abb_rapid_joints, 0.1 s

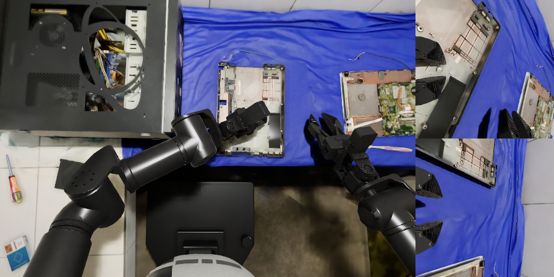R joints 22 -63 10 -105 -60 8 -10, 445 -395 57, 78 11 -61, 14 -99 0, 36. L joints -47 6 -78 -67 45 28 3, 463 -216 20, 37 -67 -64, -88 -48 -1, 18. Camera 301 -1 843, 8 -3 -100, 1 -100 3
T_ROB_R: MoveAbsJ [22.0,-63.0,10.3,-105.0,-59.9,8.4,-9.7], vmax, fine, tool0;
T_ROB_R: g_MoveTo 36.0;
T_ROB_L: MoveAbsJ [-46.5,5.8,-78.2,-67.4,45.2,28.0,2.5], vmax, fine, tool0;
T_ROB_L: g_MoveTo 17.5;

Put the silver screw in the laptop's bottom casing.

T_ROB_R: g_MoveTo 36.9;
T_ROB_L: MoveAbsJ [-47.7,6.1,-80.6,-67.3,47.8,26.1,3.5], vmax, fine, tool0;
T_ROB_L: g_MoveTo 25.4;
